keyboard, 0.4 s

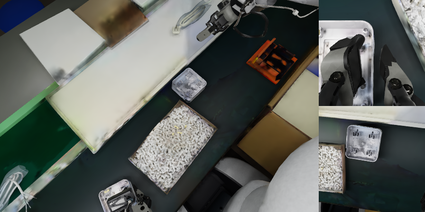R 144 461 415, -40 88 24, 62 7 78, 120. L -91 711 -33, -36 62 70, 89 0 46, 15. Camera 767, 0 94 35, 100 0 0

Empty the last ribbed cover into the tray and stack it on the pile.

L> f4 x1
